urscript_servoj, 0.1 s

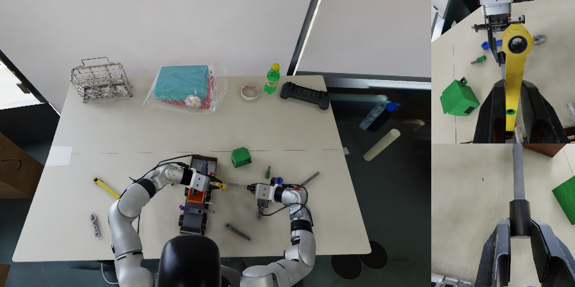R joints -29 -53 18 35 11 -26 62, 327 -190 37, 41 70 -58, 89 -19 40, 18. L joints -92 36 -113 34 -68 -40 -43, 314 -61 124, -8 -90 -43, -85 29 -44, 14. Camera -5 -37 995, 48 -2 -88, -3 -100 1
servoj([-0.5031, -0.9177, 0.3162, 0.6192, 0.2003, -0.4519, 1.0764]) # right
rq_move(201) # right
servoj([-1.6099, 0.6356, -1.9723, 0.5937, -1.1808, -0.6993, -0.7488]) # left
rq_move(213) # left

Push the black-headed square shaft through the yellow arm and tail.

servoj([-0.4950, -0.9273, 0.3118, 0.6090, 0.2064, -0.4400, 1.0723]) # right
rq_move(255) # right
servoj([-1.6101, 0.6321, -1.9736, 0.6089, -1.1890, -0.6901, -0.7682]) # left
rq_move(255) # left
